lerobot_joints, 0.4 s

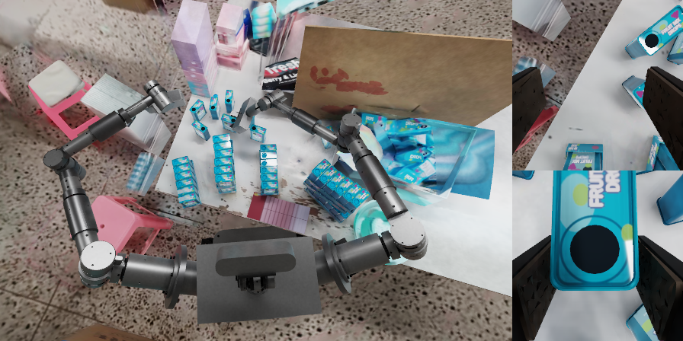R joints -17 94 25 -31 94 45 -33, 637 53 80, 21 44 -87, 91 -42 0, 41. L joints 19 60 -29 -77 -69 79 -66, 645 316 232, 26 6 -96, 19 -98 -1, 61. Camera -4 -3 1340, 29 -2 -96, -8 -100 0
{"right_j1.pos": -17.0, "right_j2.pos": 93.9, "right_j3.pos": 24.6, "right_j4.pos": -31.1, "right_j5.pos": 94.1, "right_j6.pos": 45.4, "right_j7.pos": -33.0, "right_grip.pos": 53, "left_j1.pos": 18.8, "left_j2.pos": 59.6, "left_j3.pos": -29.5, "left_j4.pos": -77.0, "left_j5.pos": -69.4, "left_j6.pos": 79.0, "left_j7.pos": -66.5, "left_grip.pos": 78}

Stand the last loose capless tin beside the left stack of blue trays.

{"right_j1.pos": -16.3, "right_j2.pos": 92.5, "right_j3.pos": 23.9, "right_j4.pos": -33.4, "right_j5.pos": 93.9, "right_j6.pos": 45.9, "right_j7.pos": -31.0, "right_grip.pos": 60, "left_j1.pos": 18.8, "left_j2.pos": 59.6, "left_j3.pos": -29.5, "left_j4.pos": -77.0, "left_j5.pos": -69.4, "left_j6.pos": 79.0, "left_j7.pos": -66.5, "left_grip.pos": 77}
